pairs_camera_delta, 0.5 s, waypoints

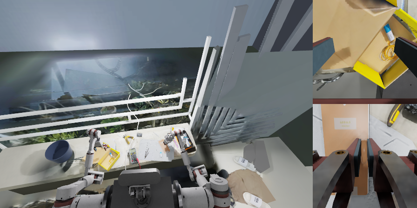R 100 404 1403, -12 49 86, 90 -31 30, 8. L -503 422 1253, -1 69 72, 100 -5 7, 78. Camera 1315, 0 -69 -72

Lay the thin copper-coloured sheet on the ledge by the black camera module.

R: position x=-15 y=-48 z=-54 rotation rx=-1.6 ry=+1.0 rz=+6.8 grip=-5 | L: position x=+0 y=+0 z=+0
